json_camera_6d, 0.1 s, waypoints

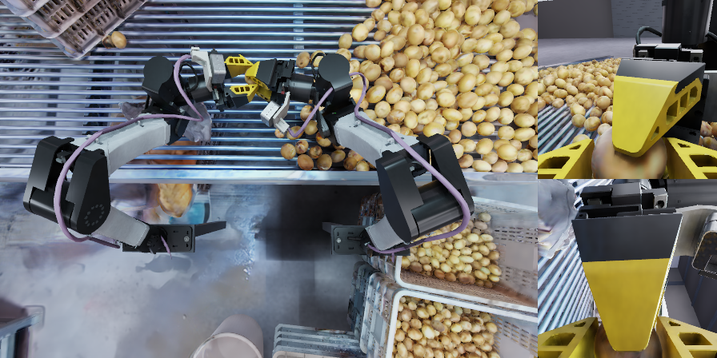R -36 -223 583, -97 -23 11, -7 -17 -98, 37. L -40 -226 581, 98 -21 -3, 20 97 -13, 44. Camera 1265, -6 -12 -99
{"right": {"position": [-0.036, -0.223, 0.583], "rotation": [-0.240, 0.960, -0.145, -0.073, -0.166, -0.983], "gripper": 0.037}, "left": {"position": [-0.040, -0.226, 0.581], "rotation": [-0.057, -0.118, -0.991, 0.202, 0.971, -0.127], "gripper": 0.044}}

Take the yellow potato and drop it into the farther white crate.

{"right": {"position": [-0.037, -0.226, 0.584], "rotation": [-0.261, 0.958, -0.121, -0.066, -0.143, -0.987], "gripper": 0.000}, "left": {"position": [-0.039, -0.226, 0.585], "rotation": [-0.042, -0.146, -0.988, 0.201, 0.968, -0.152], "gripper": 0.000}}
